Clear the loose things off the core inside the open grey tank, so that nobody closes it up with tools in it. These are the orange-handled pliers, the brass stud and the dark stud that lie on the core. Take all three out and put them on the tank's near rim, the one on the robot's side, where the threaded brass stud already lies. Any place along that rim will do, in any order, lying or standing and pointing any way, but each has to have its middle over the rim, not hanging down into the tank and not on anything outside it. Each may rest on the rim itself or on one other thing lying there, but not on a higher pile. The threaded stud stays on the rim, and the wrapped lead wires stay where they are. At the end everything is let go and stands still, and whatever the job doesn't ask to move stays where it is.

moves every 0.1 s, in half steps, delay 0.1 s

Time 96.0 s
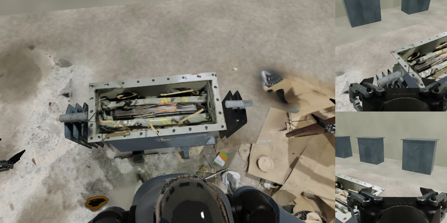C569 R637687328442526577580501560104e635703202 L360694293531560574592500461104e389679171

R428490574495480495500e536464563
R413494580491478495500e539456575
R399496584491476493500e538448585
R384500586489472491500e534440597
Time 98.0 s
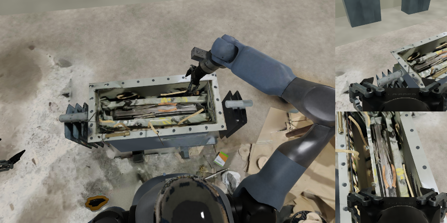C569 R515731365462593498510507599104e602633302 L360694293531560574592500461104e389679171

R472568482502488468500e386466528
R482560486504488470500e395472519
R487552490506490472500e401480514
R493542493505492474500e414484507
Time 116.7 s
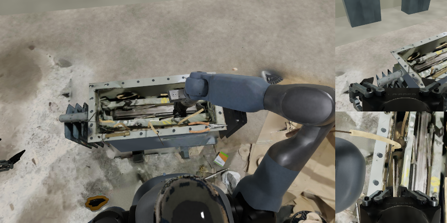C569 R505744332475597495477499597015e584616297 L360694293531560574592500461104e389679171

R478528451498488500490e477500509
R456538468500492500490e456512527
R461532475498494500490
R462522483
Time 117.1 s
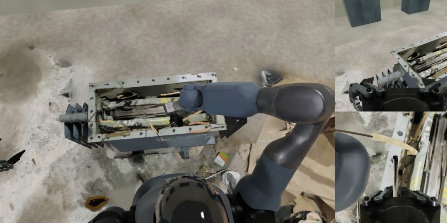C569 R501750323476597493469500595015e580617299 L360694293531560574592500461104e389679171

R456514494
R456512498
R464508501
R476506501
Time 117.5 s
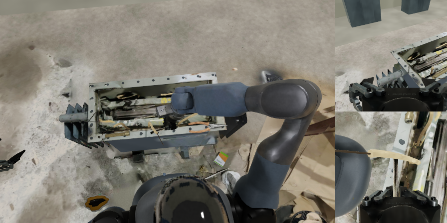C569 R493753321476597491469501595015e574619303 L360694293531560574592500461104e389679171

R480506501e496516514
R482508500e498518516
R482508500
R484506502
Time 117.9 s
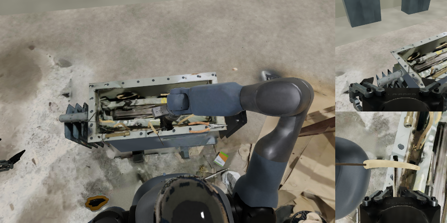C569 R490755321476597491469501595015e572621305 L360694293531560574592500461104e389679171

R484506500
R486504500
R490506501
R492508501
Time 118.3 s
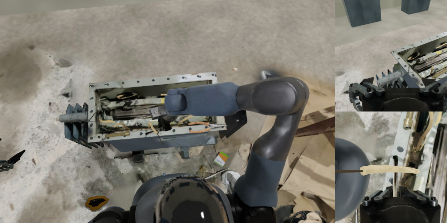C569 R487756321476597492469500595015e571622306 L360694293531560574592500461104e389679171

R496506501500500500514
R496502501500500500510
R498500502500500500508
hold
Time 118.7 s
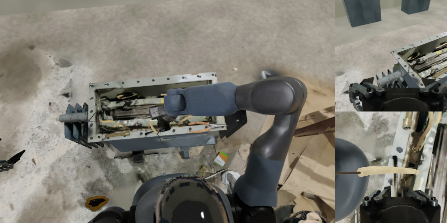C569 R487757321476597492469500595023e571622307 L360694293531560574592500461104e389679171

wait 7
R516470514
R535440529500502500500
R528450562504508502505
R513480574504508501505
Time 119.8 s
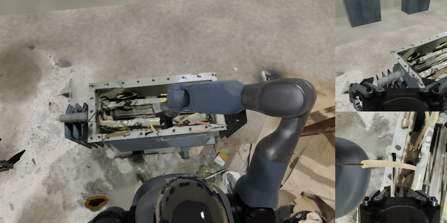C569 R490750324476597491469501595024e573620304 L360694293531560574592500461104e389679171

R509496572500508500500
R493508572500506500500
R481518572502506500500
R476520563500506500500
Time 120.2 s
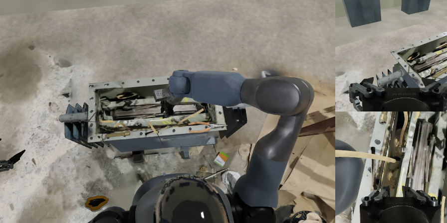C569 R490750338475597493473500596028e572623306 L360694293531560574592500461104e389679171

R469526557500506500500e475544535
R457532551502506500500e471552537
R450536542
R466522532
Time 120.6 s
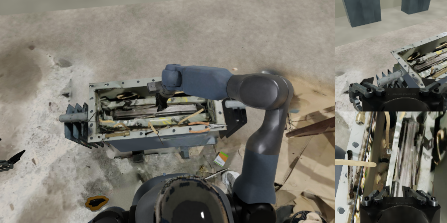C569 R483755348475597494476500597028e566631313 L360694293531560574592500461104e389679171

R472520531500504500500
R468520532
R468522526e483544522
R475516523500504502500e494540519
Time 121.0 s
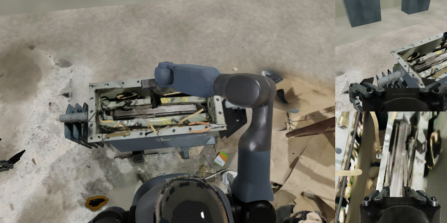C569 R477760354476597494478500597028e559636316 L360694293531560574592500461104e389679171

R477512519
R484510516
R487508510
R491506509
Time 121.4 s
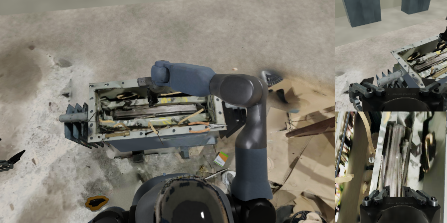C569 R473763358475597495479500598028e557643319 L360694293531560574592500461104e389679171

R491506509e503522508
R491506509e505524509
R491506507500504500500
R493504509
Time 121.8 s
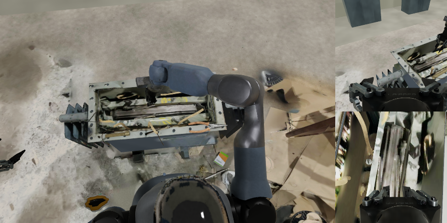C569 R471764359475597495479500598028e556646320 L360694293531560574592500461104e389679171

R491504505
R496502501
hold
hold
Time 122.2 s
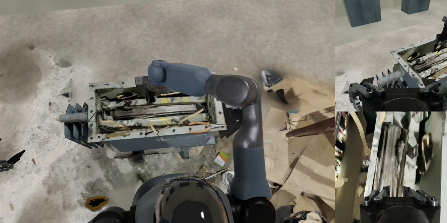C569 R470765360475597496480499598028e555648321 L360694293531560574592500461104e389679171

hold
R492526499
R482554500
R484560496
R492550499
R499534506e505536509
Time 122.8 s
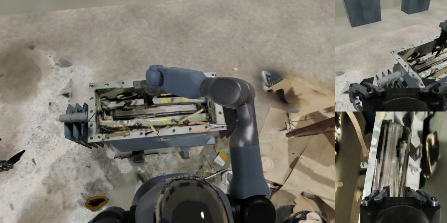C569 R467774359475597495480500598028e552653322 L360694293531560574592500461104e389679171

R502526502e509532509
R498514500
R500508502
R501504504500500500472
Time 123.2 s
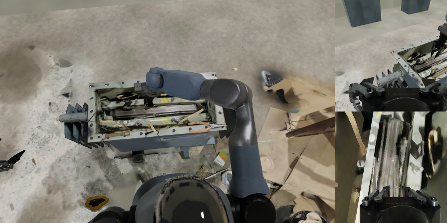C569 R467778359475597495480500598028e552658323 L360694293531560574592500461104e389679171

R502502502500500500472
R502500502500500500483
R500500500500500500489
R500500500500500500489
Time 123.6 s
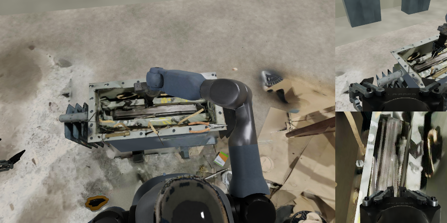C569 R467778360475597495481500598012e553658323 L360694293531560574592500461104e389679171

R500500500500500500489
R506460499
R513420496
R525398495
R538406487
R547420478
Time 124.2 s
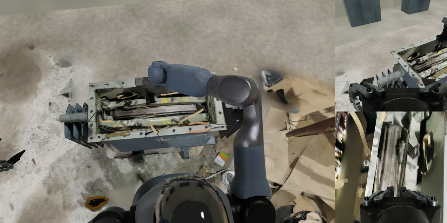C569 R471764359475597495481500598012e558649321 L360694293531560574592500461104e389679171

R545424476
R533444480
R520462486
R509484489
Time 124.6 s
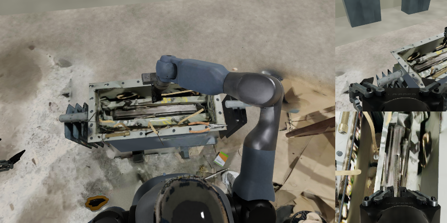C569 R479751356475597495481500598012e567639317 L360694293531560574592500461104e389679171

R502492496e497484492
Re495488495
hold
hold
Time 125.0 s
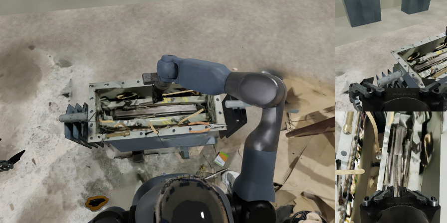C569 R480750355475597495481501598012e568636316 L360694293531560574592500461104e389679171

hold
R526492485
R550484470
R563482462
R542488469e526462473
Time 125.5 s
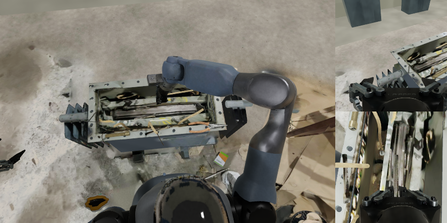C569 R486748352475597495481500598012e574633313 L360694293531560574592500461104e389679171

R542490467e520456468
R555486465
R564482460
R540488471
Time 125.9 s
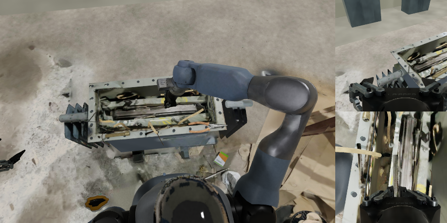C569 R496745345475597495481500598012e581626307 L360694293531560574592500461104e389679171

R531494460500496500490e510462467
R535496446500492500490e511456459
R540496441500492498490
R524506435500490500490
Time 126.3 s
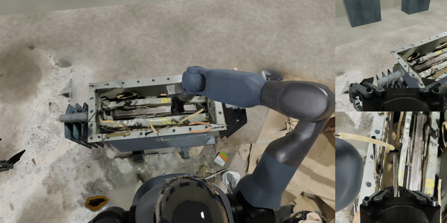C569 R503743337475597495478500597012e586620301 L360694293531560574592500461104e389679171

R513516429498488500490
R509518429498488500490e496480481
R505510460500494500490e488478484
R505520476498496498490
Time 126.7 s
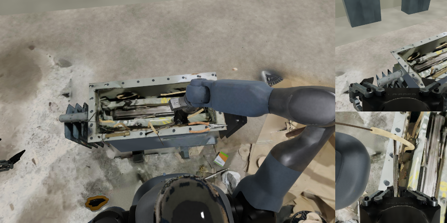C569 R506745325475597493471500596012e589618297 L360694293531560574592500461104e389679171

R502532484
R503536478498498500490
R503528480
R503524488
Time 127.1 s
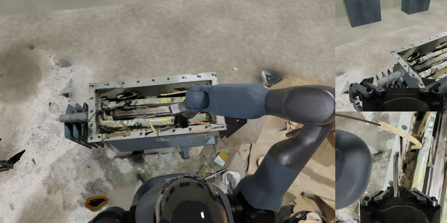C569 R506750322476597493470500595012e587618298 L360694293531560574592500461104e389679171

R503520494e485500506
R501518496e485498506
R500514498
R500514498
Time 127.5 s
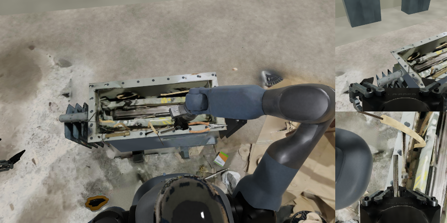C569 R507754321476597492469500595012e585619299 L360694293531560574592500461104e389679171

R500512498
R500510498
R500510500
R502508500500498500514
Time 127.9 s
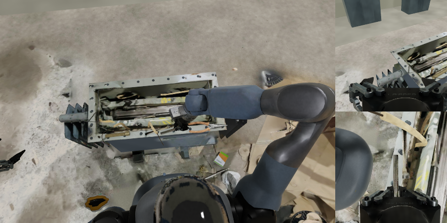C569 R507756321476597492469500595012e585619300 L360694293531560574592500461104e389679171

R502504500500498500510
R500502500500500500508
hold
hold
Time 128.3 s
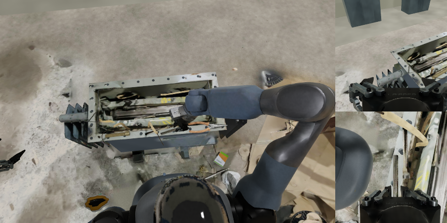C569 R507757321476597492469500595021e585619300 L360694293531560574592500461104e389679171

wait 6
R507454505500500500511
R515410510500500500511
R517388526504500501538
R516392532502500502532
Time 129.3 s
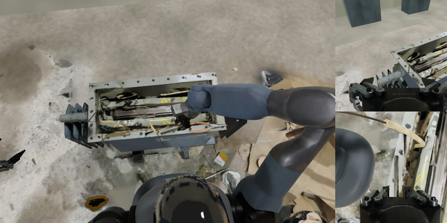C569 R509746321476597491468501595034e588615295 L360694293531560574592500461104e389679171

R518398536502500502540
R517402540504500501537
R514428530504500501538
R507450523504502501524
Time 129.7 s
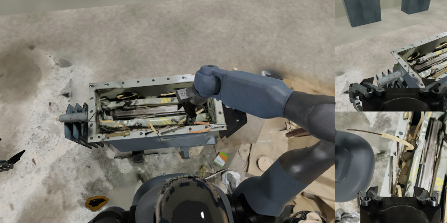C569 R513727327476597491468501595085e592609285 L360694293531560574592500461104e389679171

R505478509500500500512
R501490504
hold
hold
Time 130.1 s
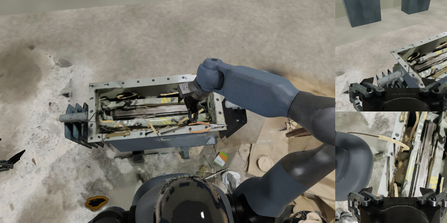C569 R513722329476597492469500595103e593608283 L360694293531560574592500461104e389679171

hold
hold
hold
hold
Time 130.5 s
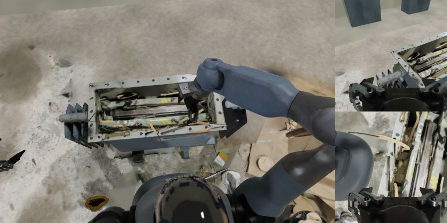C569 R513722329476597491468501595103e593608283 L360694293531560574592500461104e389679171

hold
hold
hold
hold
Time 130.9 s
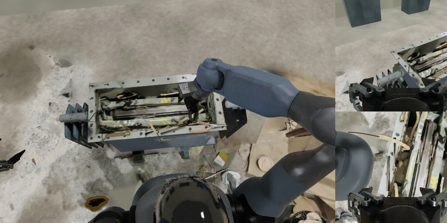C569 R513722329476597491468501595103e593608283 L360694293531560574592500461104e389679171

hold
hold
hold
hold
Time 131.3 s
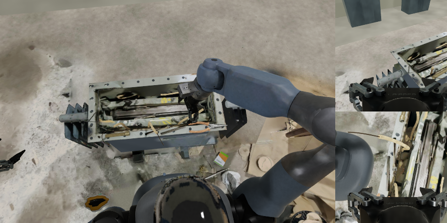C569 R513722329476597491468501595103e593608283 L360694293531560574592500461104e389679171

done
